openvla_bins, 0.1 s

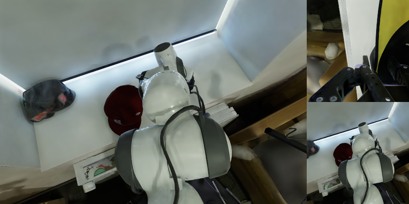R 162 -31 926, 37 54 75, -30 -70 65, 36. Camera 900, 0 -40 -92

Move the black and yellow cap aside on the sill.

128 128 128 128 128 128 95
